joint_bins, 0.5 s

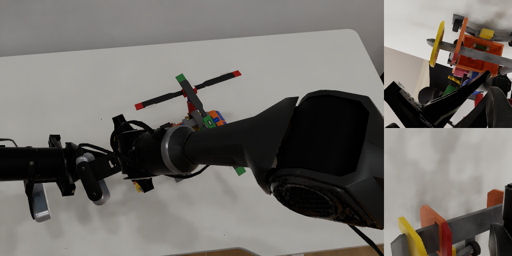R joints 58 141 -94 -45 27 -17, 337 111 108, 46 18 -87, 81 30 50, 13. L joints 9 133 -49 -88 59 -27, 319 169 120, 18 -85 -50, 90 35 -27, 11. Camera 19 24 718, 51 -6 -86, -11 -99 0

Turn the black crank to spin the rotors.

128 128 128 128 128 128 8 129 132 122 130 128 125 0
